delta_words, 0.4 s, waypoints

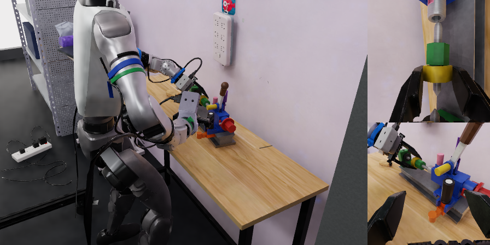R 45 467 892, 37 17 92, 93 0 -37, 78. L 70 506 1085, 75 59 -29, -66 70 -27, 33. Camera 585, 0 48 88, 100 0 0

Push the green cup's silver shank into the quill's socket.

R right 0 open 1 L right 1 up 2 near 1 tipnear 1 tipright 1 close 6
